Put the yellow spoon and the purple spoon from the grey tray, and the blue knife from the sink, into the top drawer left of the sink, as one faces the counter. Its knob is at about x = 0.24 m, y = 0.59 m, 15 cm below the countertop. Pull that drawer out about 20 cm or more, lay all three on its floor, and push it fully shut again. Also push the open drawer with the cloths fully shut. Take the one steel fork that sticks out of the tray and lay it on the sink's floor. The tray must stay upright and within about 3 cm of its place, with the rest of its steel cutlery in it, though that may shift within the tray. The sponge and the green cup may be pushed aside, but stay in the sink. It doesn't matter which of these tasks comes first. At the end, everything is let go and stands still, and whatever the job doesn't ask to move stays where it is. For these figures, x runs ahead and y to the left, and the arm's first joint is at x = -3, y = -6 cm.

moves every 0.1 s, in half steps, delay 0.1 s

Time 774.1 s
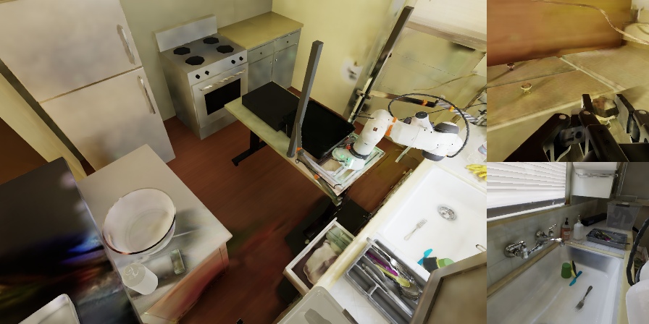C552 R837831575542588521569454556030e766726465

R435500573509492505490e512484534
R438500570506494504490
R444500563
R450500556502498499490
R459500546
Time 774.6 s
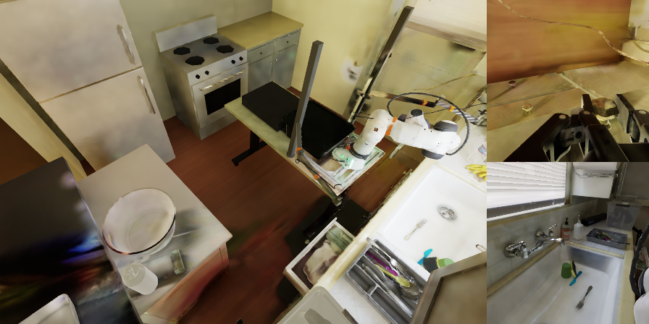C552 R829831585539588525568454557030e768726469

R463500542
R467500536
R470500532
R472500531
R471500530
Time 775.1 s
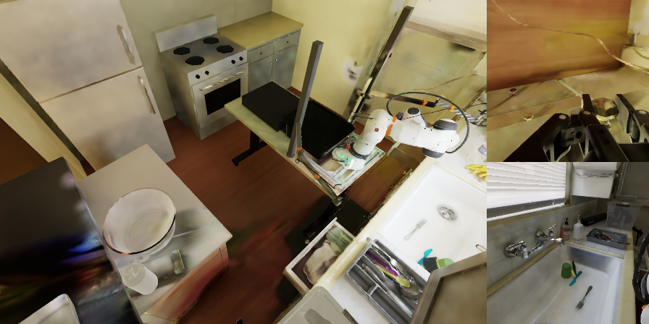C552 R825831589539589526568454557030e769726471

R472500531498502494490
R471500530498502494490e507498521
R476500525e506498519
R479500522
R480500519
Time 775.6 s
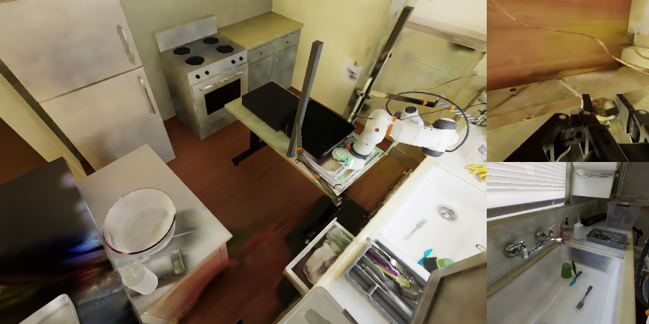C552 R823831591540588524568454557030e769726473

R482500519
R482500519
R482500519
R485500515
R489500509
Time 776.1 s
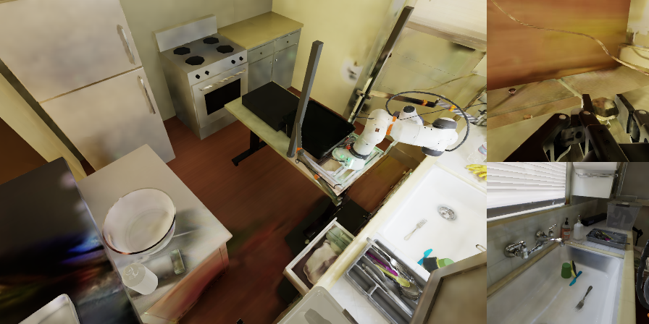C552 R822831593541588524567453557030e769726474

R494500502
hold
hold
hold
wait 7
R501500497501502502517
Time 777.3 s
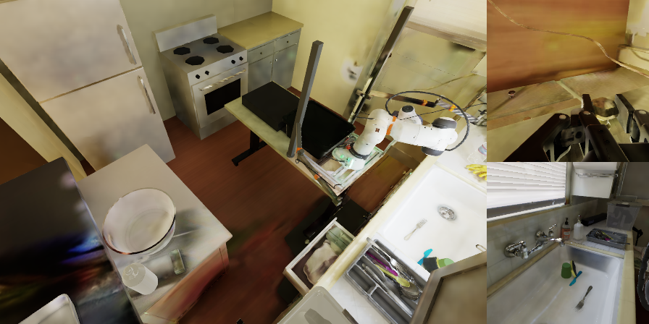C552 R821831594541588524567453557029e770726475

R501500497501502502517
R501500497501500502517
R507500495498498501510
R516498496
R518498497
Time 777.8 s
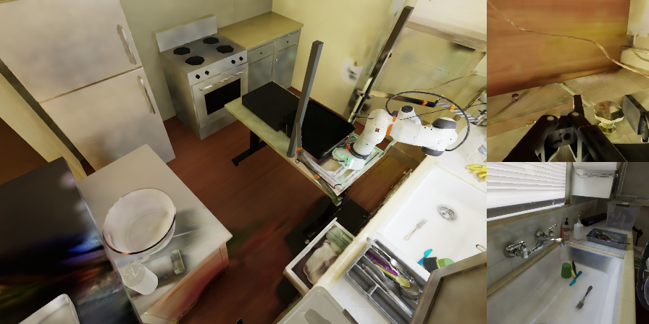C552 R819831594540588525569453556046e769726474

R515498500
R512500502
R509502505
R505502507
R503502507
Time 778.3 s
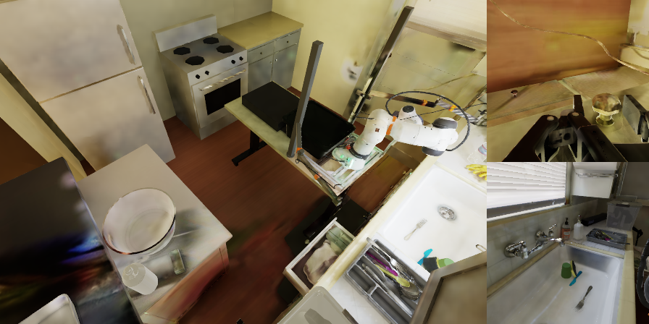C552 R821831593541588524568453557046e769725474

R492472508509496501500
R483442505516492502500
R484416503525482502500
R486402493533474501500
R495394487539468499500
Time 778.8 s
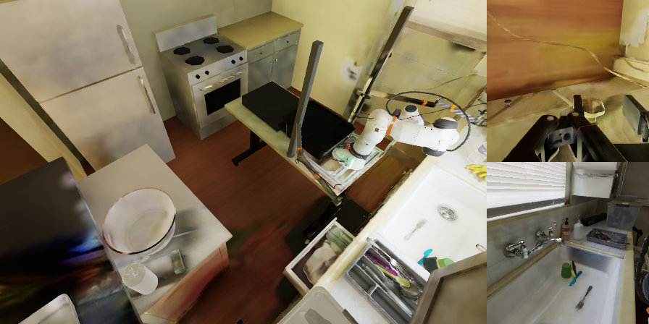C552 R820825596538586534565449557046e768724471

R500402478540466496500
R499414457537468491500
R496418445538468486500e457488418
R491432432531474487500e457480423
R486446421522480486500
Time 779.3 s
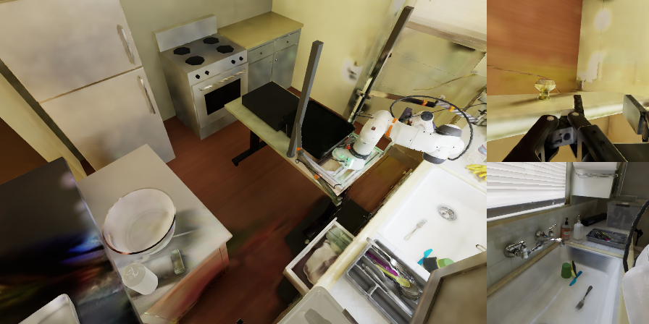C552 R824806591532571562550431553046e762723457

R484458420514486487500
R479464424511490489500
R477468425509494490500
R474472424507496491500
R474476422502496490500
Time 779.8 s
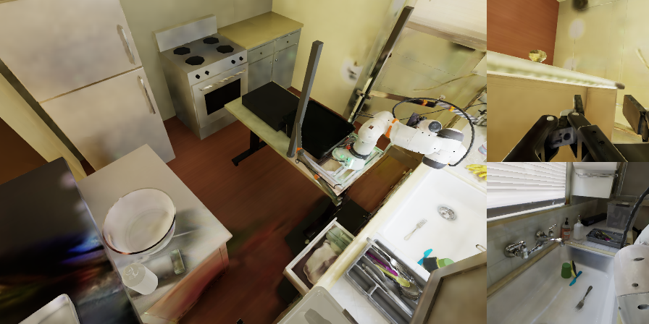C552 R826797577534559573539420547046e755719446

R471478421501498491500
R468480420498498490500
R467480421493498490500
R462484421491498489500
R459484419489498489500
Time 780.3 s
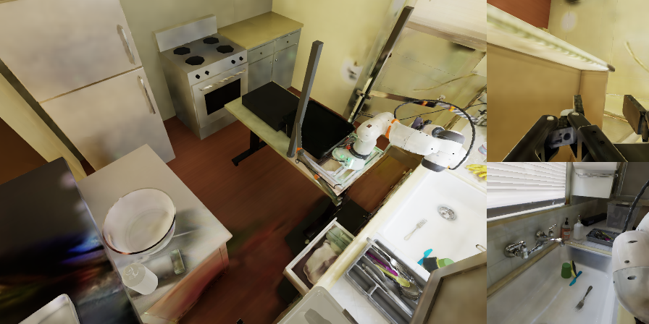C552 R826793564538556573534418545046e748715439

R459484419485498491500e445434467
R459484419483498490500
R458484420480498489500
R456482421480498489500
R456482421478496490500e440414486
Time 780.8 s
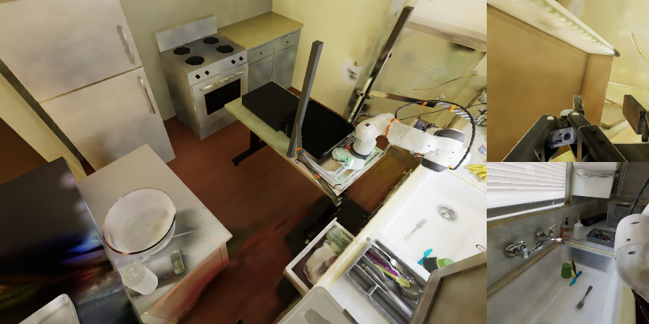C552 R825790550543558569529419551046e740707433

R454482422476496490500e440410493
R454484422474498489500
R454484422473498492500
R451484421470498491500e439398515
R451488421468498492500
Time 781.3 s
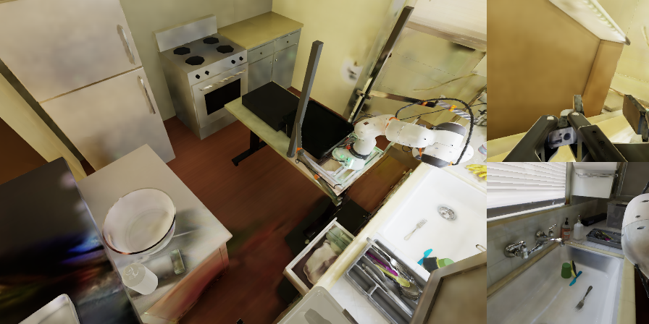C552 R822786536547563562523423560046e731695432

R451488421468496492494
R450488419467498494494
R450490419467498494495
R450492417465498495500
R448492418464496496500
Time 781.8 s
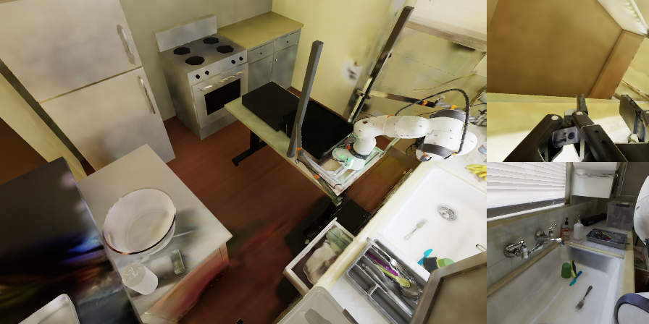C552 R819783522550569552517433572040e723680436

R447494416464496496500
R445496417462496497500
R445496417460494497500
R444498415461494499500
R444500415459492500500
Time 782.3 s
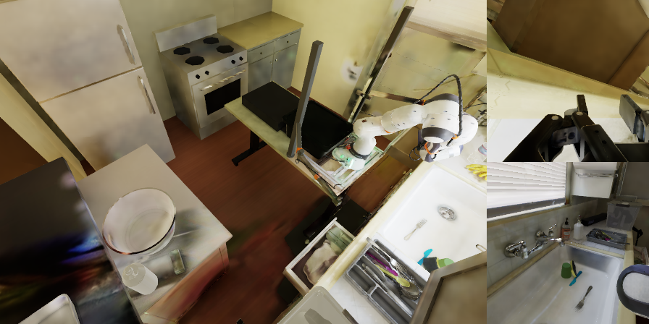C552 R815780507553576538513448585040e715665447

R451504436468494501500
R452506442468494502500
R454508448472494501500
R455508450473494503500
R458510457479496502500e478470546
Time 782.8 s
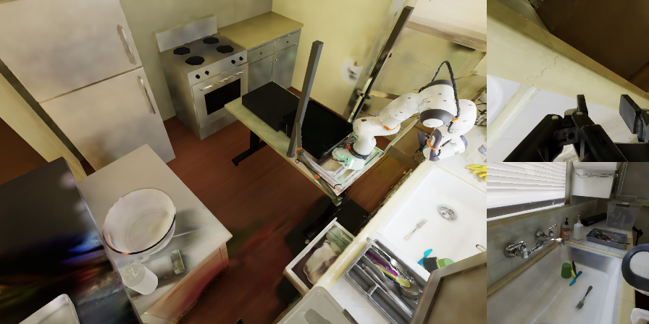C552 R812778498554580527510463592040e711656458

R459512461482496503500
R461512464484496503500
R464510467486498504500
R465510469486500504500
R466510471487500505500
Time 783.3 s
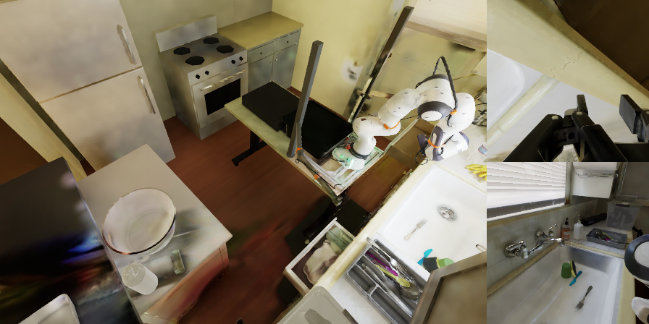C552 R810777493554582522507470595040e710653463

R466512471487500505500
R467512473489500505500
R469514478491500504500
R469514483495500504500
R470516486
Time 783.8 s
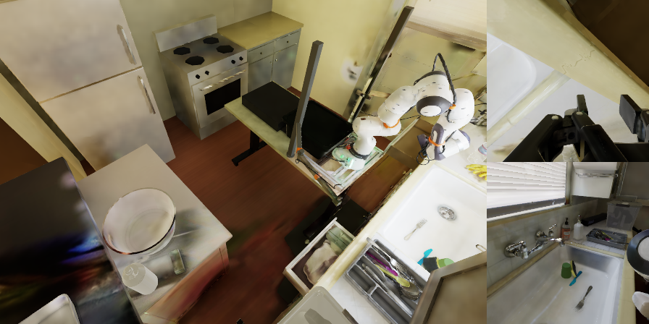C552 R809776490553583518506476597040e709651467

R474516489
R474514489
R474514489
R479512491
R487508495
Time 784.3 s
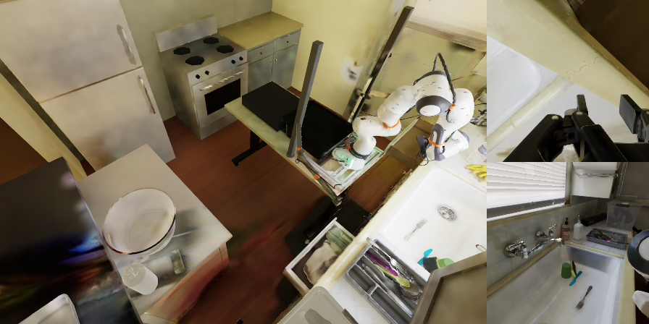C552 R807778489552583517506476597040e708651468

R493504499
hold
hold
hold
hold
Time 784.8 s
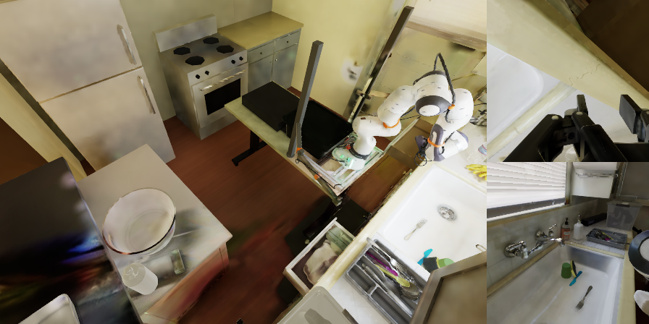C552 R805778489552584517506476597040e708650468

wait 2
R502500495e499500503
R503500486497504499500e499498503
R505502470496506500500e497498503
R505506450494510500500e495498504
R507508430489514500500e495498504
R506510406487518501500e491496504
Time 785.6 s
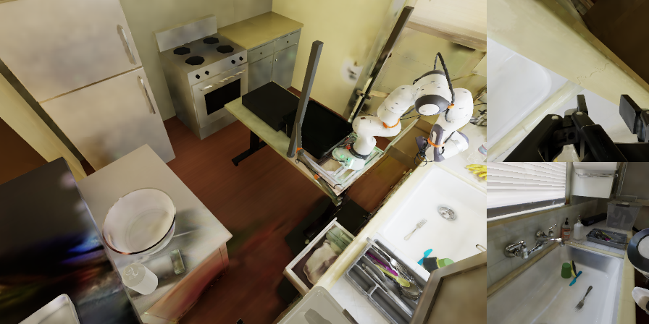C552 R806778484552584514510478597040e707650468

R497516386484520503500e490496502
R486522369480522504500e488496503
R475524354479524507500e487496501
R465522341478528509500e486496504
R453522327477530512500e486494508
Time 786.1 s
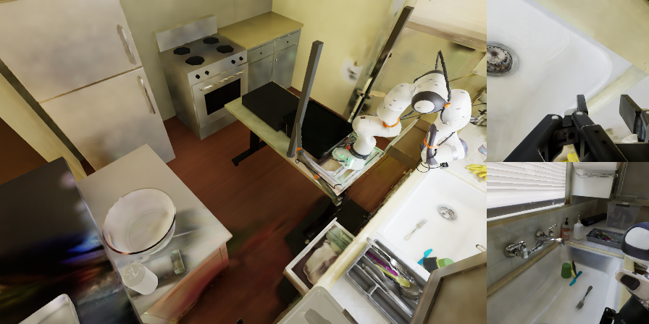C552 R805780461552585497525488596040e705649469

R432524318477530516500e485494511
R412522312477532518500e486494513
R393522309477534523500e485492515
R371520309479534526500e485492517
R350518316481534527500e486492519
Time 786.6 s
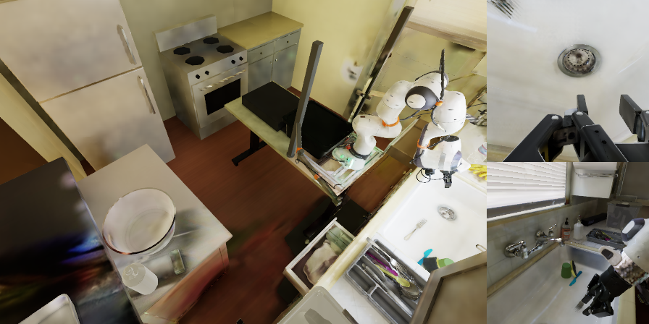C552 R793782428543587476545502589040e702648471

R328516325485534530500e487492521
R312514338489534531500e488492523
R298510355492534532500e489492524
R287510377496534532500e489492524
R281508397501532532500e489492526
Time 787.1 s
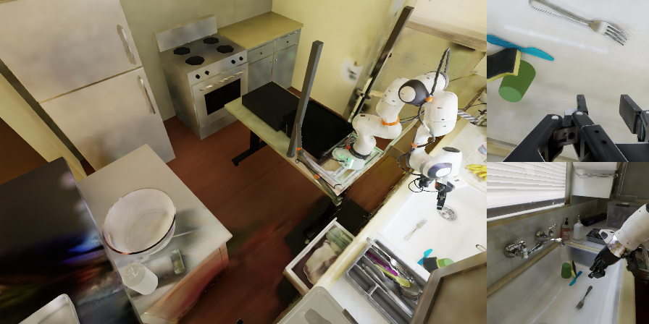C552 R758782392519589459565520573040e699647474

R277506420504532531500e491492525
R280506443507530527500e491494525
R287506464510528524500e493494525
R295506482513526521500e495494524
R308508499514524518500e496496521
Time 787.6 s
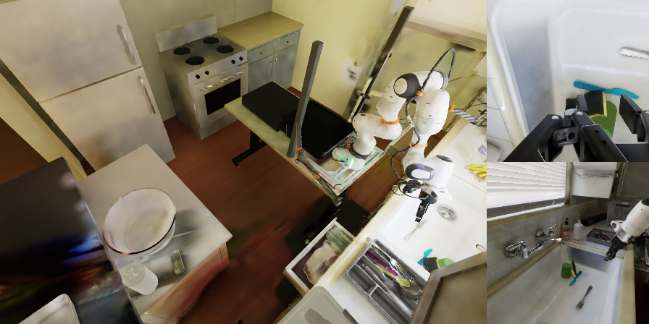C552 R723780377499591458575529559040e697646478

R323508514515522515500e496496521
R343510523516518513500e497496519
R362512532515516511500e496496517
R383512536517514508500e497498514
R405514538516510506500e498498512
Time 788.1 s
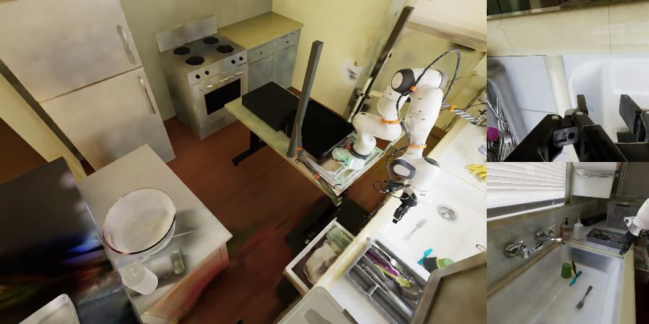C552 R691777375486592462582532548040e696645482

R426516536515508505500e497498508
R449518534514504503500e498500505
R468520531512502502500e496500502
R481522527512500502500
R486522528512498502500
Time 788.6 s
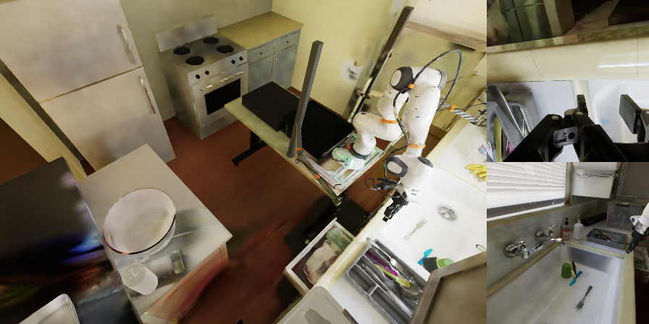C552 R683776377483592465583532545040e697645484

R487522525512498502500
R487522525512498502500
R491518521509498501500
R497514512506498500500
R502508506
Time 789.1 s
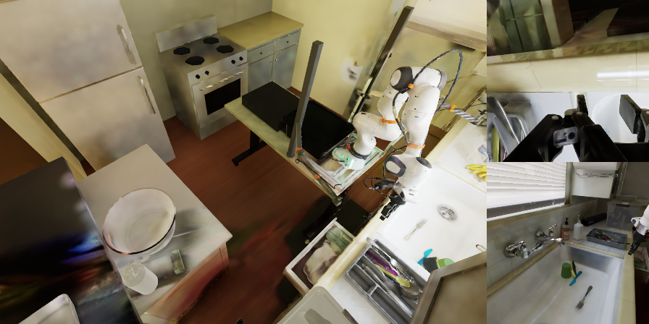C552 R681778379482593468583531546040e696645484

R504504500
R507504497
R506502498
R503502497
R501502497
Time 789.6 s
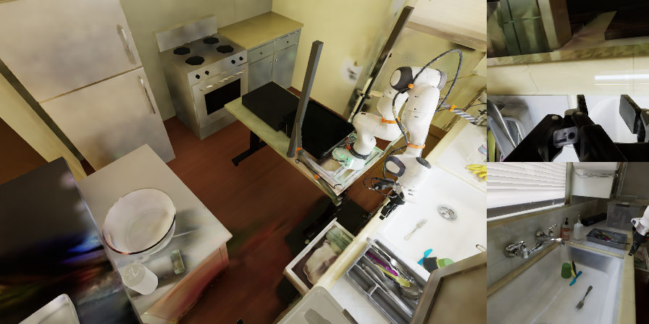C552 R681779380483594469583531547040e696645484

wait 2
R500500496
R502498495
R500498496
R482502503502498499500
R462508514
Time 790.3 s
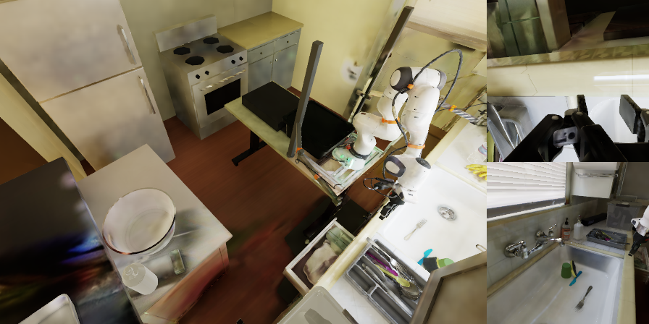C552 R681779380483594469583530547040e696645483

R445514523506496498500
R437518531506494500500
R437522535506494500500
R439522536506492498500
R443522535506492498500
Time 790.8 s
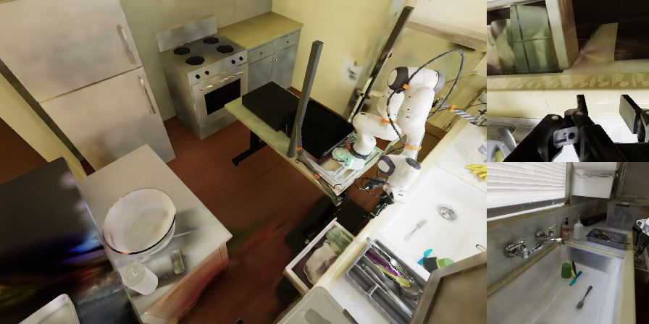C552 R669782385484595474582528550040e693645482

R442520533504492498500
R444522532504492498500
R443522530504492498500
R443524530501492497500
R443524529501494497500
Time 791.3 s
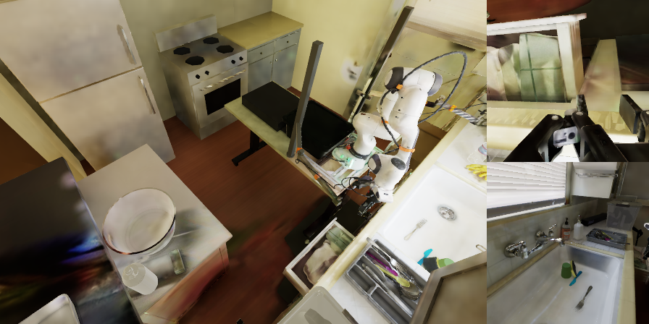C552 R656786391486597479580524555040e688645481

R444526526501494497500
R444528526500494500500
R442528522500492500500
R441530520500492500500
R436532518500494500500
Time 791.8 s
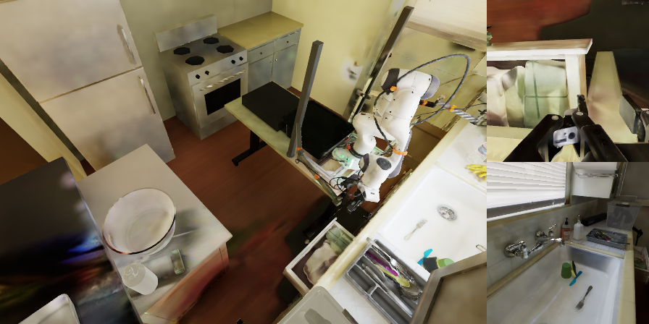C552 R646790396488598482579521558040e684646478

R433534515500494500500
R431536512
R430538510499494503500
R430542508499494503500
R431546507499494503500
